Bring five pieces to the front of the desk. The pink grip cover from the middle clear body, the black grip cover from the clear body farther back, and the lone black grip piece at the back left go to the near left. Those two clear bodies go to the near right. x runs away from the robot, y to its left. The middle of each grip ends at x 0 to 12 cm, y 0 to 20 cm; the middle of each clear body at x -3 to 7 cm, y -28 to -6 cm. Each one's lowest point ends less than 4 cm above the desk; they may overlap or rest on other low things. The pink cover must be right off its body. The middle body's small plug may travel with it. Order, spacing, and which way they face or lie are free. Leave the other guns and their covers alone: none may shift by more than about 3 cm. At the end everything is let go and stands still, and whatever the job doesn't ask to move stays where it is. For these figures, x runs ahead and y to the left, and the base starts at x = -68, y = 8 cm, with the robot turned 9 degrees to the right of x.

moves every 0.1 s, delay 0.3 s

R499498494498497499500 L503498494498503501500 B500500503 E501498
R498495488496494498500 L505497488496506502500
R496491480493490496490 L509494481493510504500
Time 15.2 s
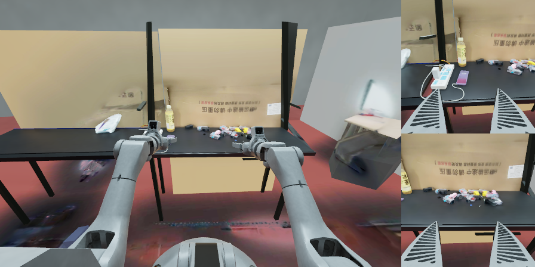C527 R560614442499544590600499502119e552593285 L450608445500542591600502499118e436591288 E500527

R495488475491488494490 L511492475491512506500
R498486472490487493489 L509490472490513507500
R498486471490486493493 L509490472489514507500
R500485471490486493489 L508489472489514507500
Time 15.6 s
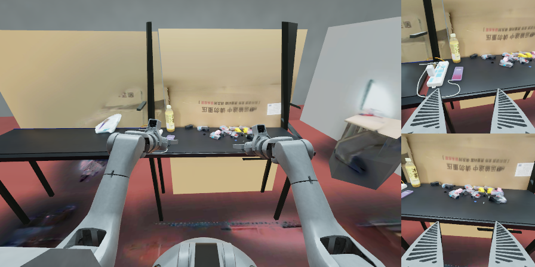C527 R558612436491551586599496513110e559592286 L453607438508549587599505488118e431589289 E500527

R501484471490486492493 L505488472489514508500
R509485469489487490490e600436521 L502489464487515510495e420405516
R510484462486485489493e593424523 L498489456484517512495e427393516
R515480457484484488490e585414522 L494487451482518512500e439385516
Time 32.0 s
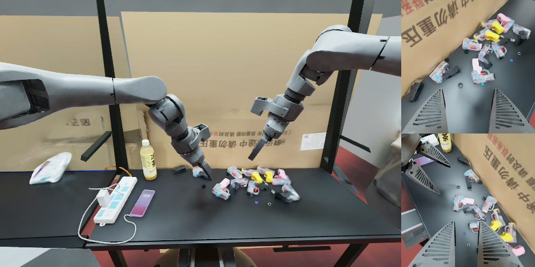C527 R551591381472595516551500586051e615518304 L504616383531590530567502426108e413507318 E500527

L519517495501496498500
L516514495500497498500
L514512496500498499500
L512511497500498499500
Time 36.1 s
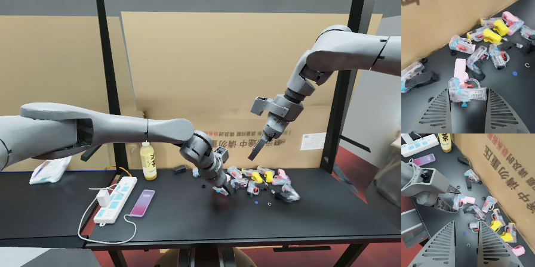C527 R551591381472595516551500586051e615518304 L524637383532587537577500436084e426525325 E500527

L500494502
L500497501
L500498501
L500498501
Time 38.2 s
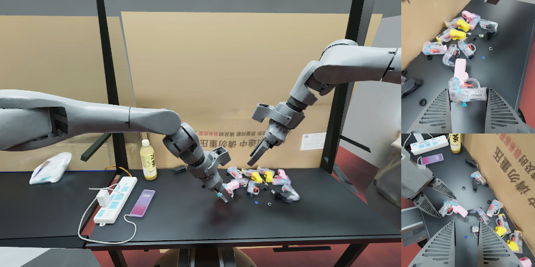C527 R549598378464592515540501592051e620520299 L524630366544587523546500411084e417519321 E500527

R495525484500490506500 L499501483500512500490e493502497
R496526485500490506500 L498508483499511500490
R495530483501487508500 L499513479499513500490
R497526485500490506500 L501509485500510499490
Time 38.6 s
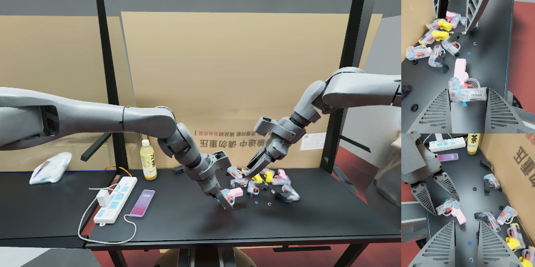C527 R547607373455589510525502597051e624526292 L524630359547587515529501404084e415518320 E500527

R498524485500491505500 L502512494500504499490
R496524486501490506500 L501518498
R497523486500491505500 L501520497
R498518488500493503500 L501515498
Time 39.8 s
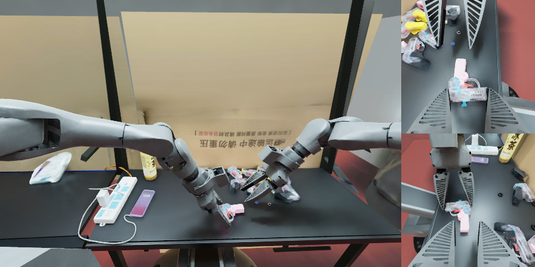C527 R543626362438578496493500600051e625538288 L523642352549587507515500401084e415523320 E500527

R499507495 L500504500
R500505496 L500503500
R501503497 L501502500
R501502498
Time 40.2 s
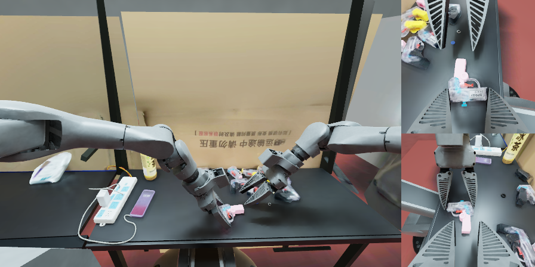C527 R542629361437577494490499600051e624539289 L523643352549587507515500401084e415524320 E500527

R501502498
R501502498
R500501498
hold
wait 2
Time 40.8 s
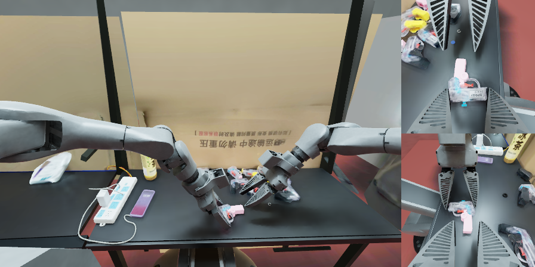C527 R542630360437577494490500599051e624539289 L524644353549587507515500401084e415524320 E500527

hold
R497510501
R494519501
R495515501
R495513501
R495514502
R495514501
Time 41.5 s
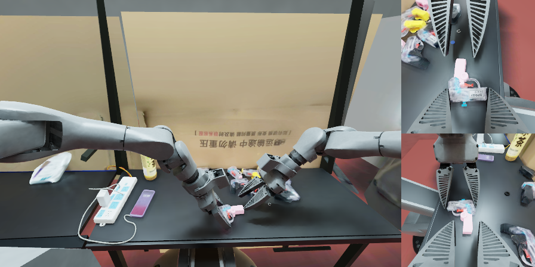C527 R541634360437577493489500599051e623541290 L524644353549587507515500401084e415524320 E500527

R495511501
R496509501
R497508501
R498507501
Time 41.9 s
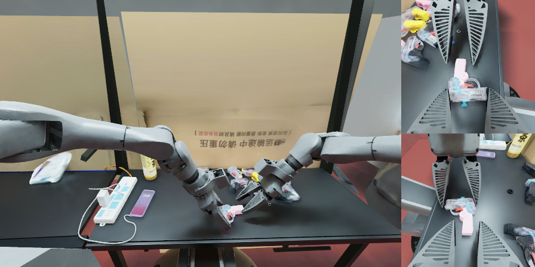C527 R540639360437577493489500599051e622543291 L524644352549587507515500401084e415524320 E500527

R498506501
R498506501
R498505502
R498504502
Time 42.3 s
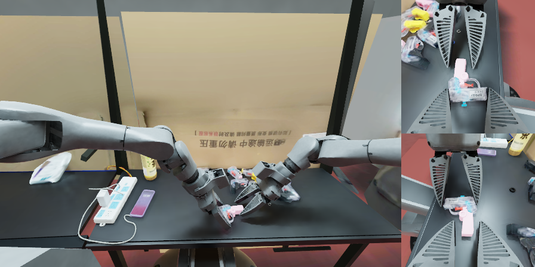C527 R539642360437577493489500599051e621544292 L524644352549587507515500401084e415524320 E500527

R499503502
R499501502500500501460
R500501502500500501460
R499500501500500501471
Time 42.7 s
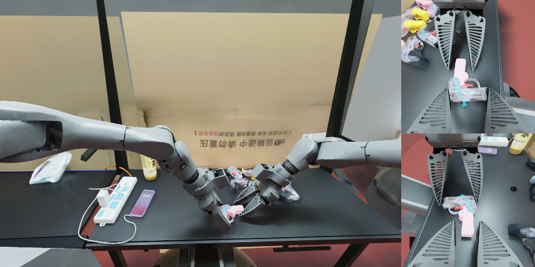C527 R538643360437577493489500599051e621545292 L524644352549587507515500401084e415524320 E500527

R499499501500500500478
R499499501500500500478
R499499501500500500478
hold
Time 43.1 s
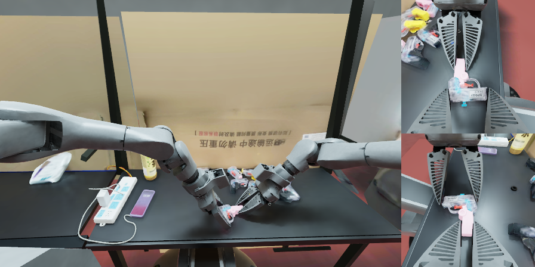C527 R538644360437577493489500599023e620545292 L524644353549587507515500401084e415524320 E500527

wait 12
R503499501
R508499502
R512499502
R514500503 L498501500
R519496504 L496502500
R523492505 L495502501
R513476505 L498501501
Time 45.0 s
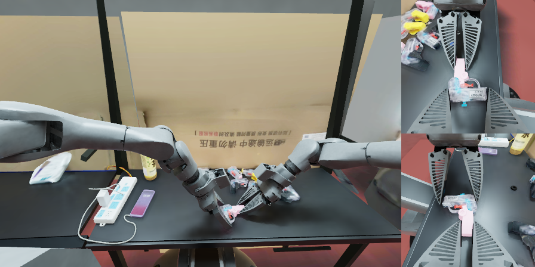C527 R540644360436577492488500599023e621545292 L525643352550586507515500401084e416524320 E500527

R506464506
R502466506
R501474505
R501485504
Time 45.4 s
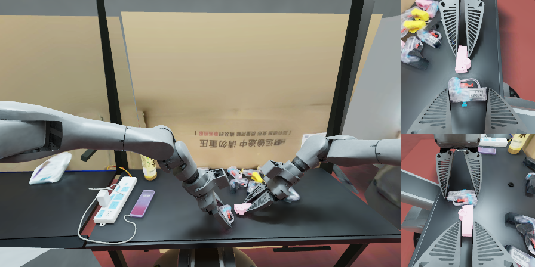C527 R546639360437577492488501599023e622543290 L524644352549587507515500401084e415524320 E500527

R500493504
R500496503
R500496503
R500497503
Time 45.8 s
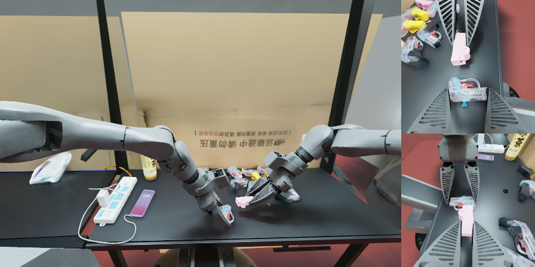C527 R547631360437577492488500599023e624540289 L524644352549587507515500401084e415524320 E500527

R500497503
R500498502
R500499502
hold
hold
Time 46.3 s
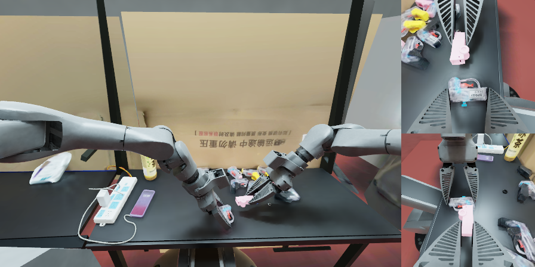C527 R547630361437577493489500599023e624540289 L524644352549587507515500401084e415524320 E500527

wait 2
L500500500500501500519
L500500500500501500519
L500500500500500500518
L502498499500500500505
L502498499
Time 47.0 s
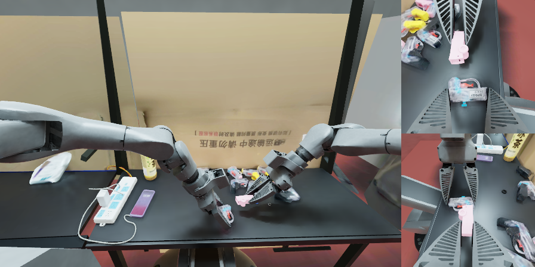C527 R547630361437577493489500599023e624540289 L523644353549587507515500401097e415524320 E500527

L502498499
L502498499
L501490499
L499481499
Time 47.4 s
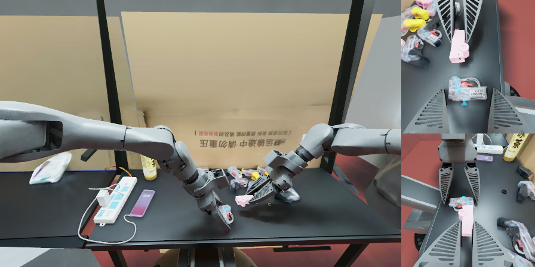C527 R547630361437577493489500599023e624540289 L523644353549587507515500401101e415524320 E500527

L494472502
L490467503500499500500
L491473504
R493500498500501500490 L482482507500495501500
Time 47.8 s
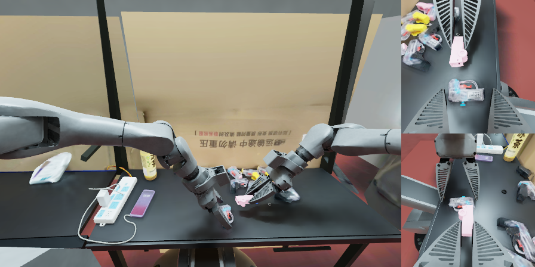C527 R547630361437577493489500599023e624540289 L523639352549587507514500401101e414521320 E500527

R486500497500502500490 L472485509500492502500
R486500497 L470487511500492502500
R480500496500503500490 L469490512500492501500e479499485
R472501495500505500490 L466492513500491501500e479501483
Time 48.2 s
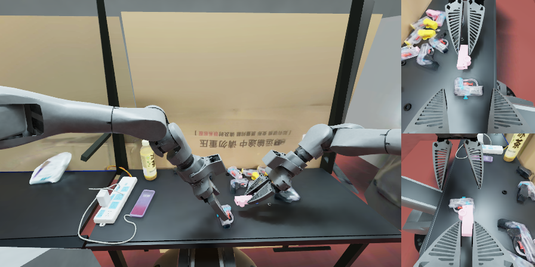C527 R545630361437577493490500599023e624540289 L518629353548587508519499402101e409516316 E500527

R472502492500504500490 L466497509499492502500
R471503491500504500490 L467495510499492502496
R467502491499505500490 L466492512500491502500
R469502490499505499490 L467493512500491501500
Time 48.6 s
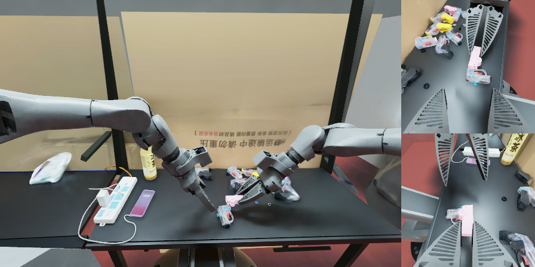C527 R535630360436577497495499600023e624539288 L506625358545588513530499404101e401514310 E500527

R468503491500504499490 L467493512500491501500
R466502491500504500490 L465493512499491502500
R468502491500504500490 L467493512499492502500
R468501492500504500490 L467492512500491501500
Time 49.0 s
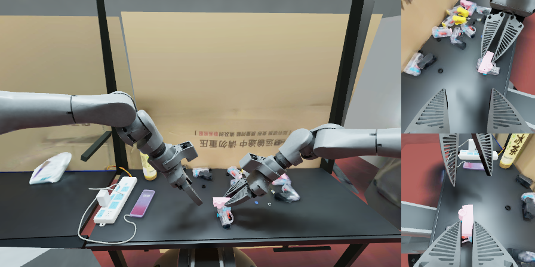C527 R522630357436577502502500600023e624539290 L493622362542589518541499409097e396512304 E500527

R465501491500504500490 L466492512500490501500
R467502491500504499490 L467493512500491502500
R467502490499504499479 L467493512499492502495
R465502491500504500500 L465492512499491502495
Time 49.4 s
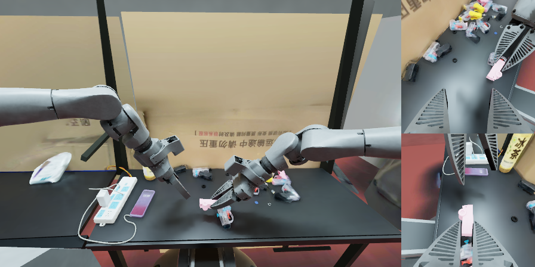C527 R509630355436577506509500600022e621540293 L480619366538590522551499414097e391510299 E500527

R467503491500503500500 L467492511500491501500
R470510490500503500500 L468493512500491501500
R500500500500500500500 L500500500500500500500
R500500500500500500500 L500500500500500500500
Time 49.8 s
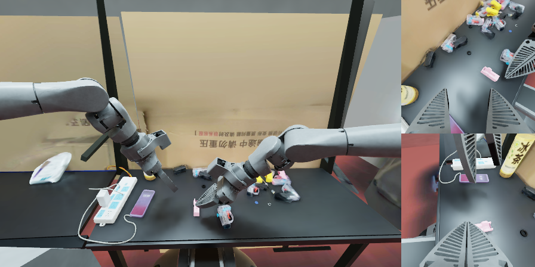C527 R495630353437577510516500599000e617541299 L468617370533591525561499421092e388508294 E500527

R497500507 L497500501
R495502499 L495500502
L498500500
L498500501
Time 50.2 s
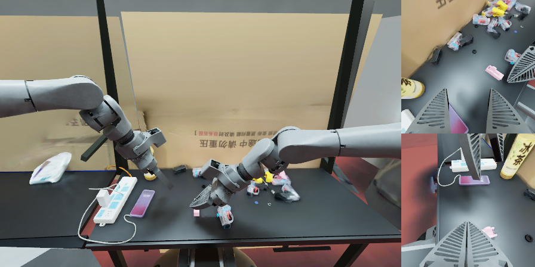C527 R491631352437577512518499598000e615542301 L464616371532591526564500423092e387508293 E500527

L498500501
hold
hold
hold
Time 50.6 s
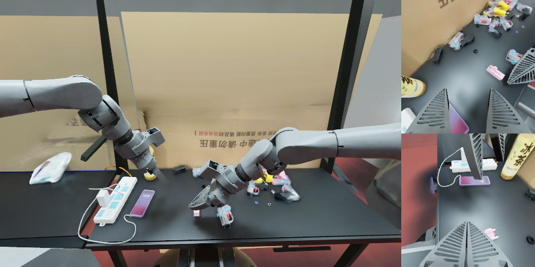C527 R491631352437577512518499598000e613542303 L463616372532591526564499423092e387508292 E500527

R503500503500498497514
R505500506500497495513
R507498513500495492536
R509497517500493489528
R509496519500492488540
R507496517500493490532
R506499513500495492517
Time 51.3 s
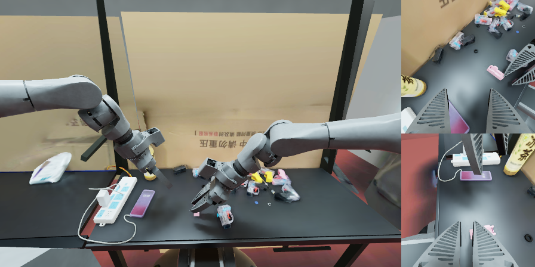C527 R493632354444582507513500599031e610540307 L463616372532591526564499423092e387508292 E500527

R506501508500497494500
R506501506500497495526
R506501506500497495526
R506501507500497495513
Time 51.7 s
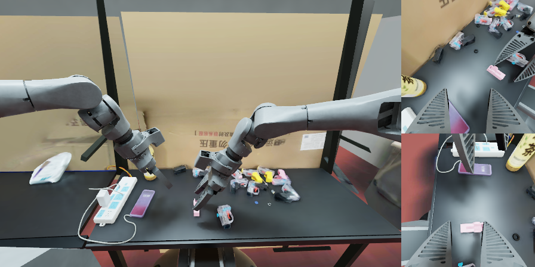C527 R496630359454589503504499600068e602534315 L463616372532591526564499423092e387508292 E500527

R506501506500497495500
R506501506500497495500
R505501505500498496500
R504501504
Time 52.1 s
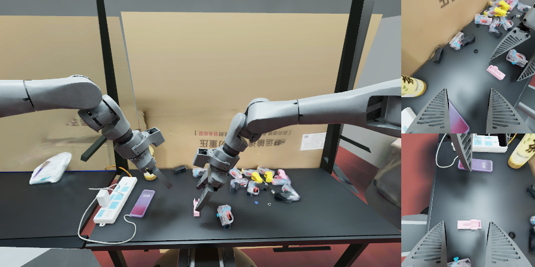C527 R497630362459591501500499600093e598532318 L463616372532591526564499424092e387508292 E500527

R503501502
R503502501
R503502500
R504502500
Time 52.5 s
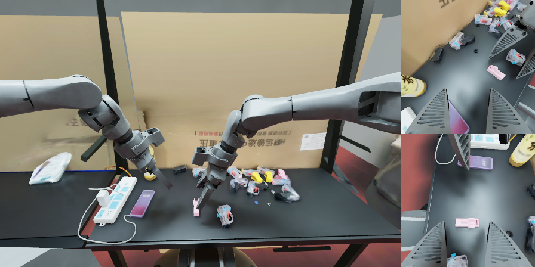C527 R498630363462593500498499600093e595530319 L463616372532591526564499424092e387508292 E500527

R504502501
R502501501
hold
hold
hold
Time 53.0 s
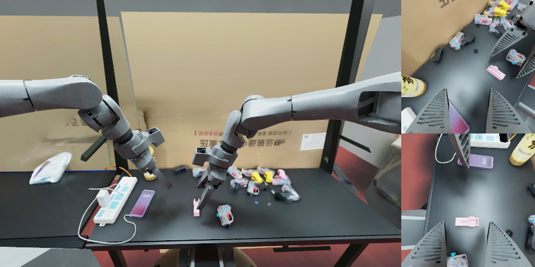C527 R498630363463593500498500600093e595530319 L463616372532591526564499424092e387508292 E500527

R498509500
R496519500
R494525499
R493526498
R493523498
R494520498
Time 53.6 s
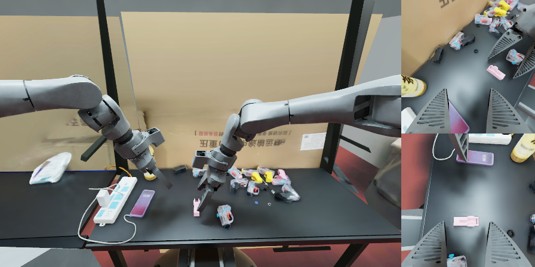C527 R498635364464593500498499600093e594533320 L463616372532591526564499424092e387508292 E500527

R496512499
R497506499
R498502500500500501460
R498501500500500501460
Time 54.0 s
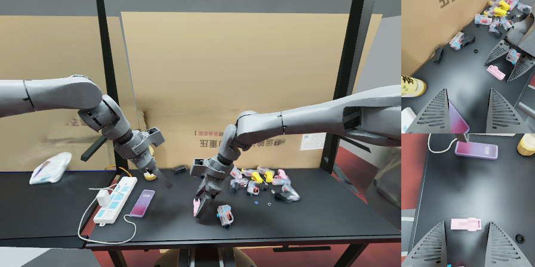C527 R497643363464593500498500600093e592537320 L463616372532591526564499424092e387508292 E500527

R499501500500500501460
R499501500500500500460
R499501500500500500460
R499501500500500500460
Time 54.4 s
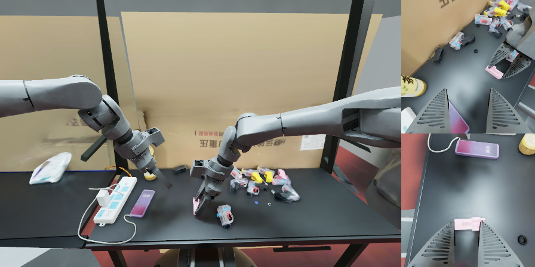C527 R496644363463593499498500600053e592538320 L463616372532591526564499424092e387508292 E500527

hold
R500492500
R500483500
R499472500
R498465501
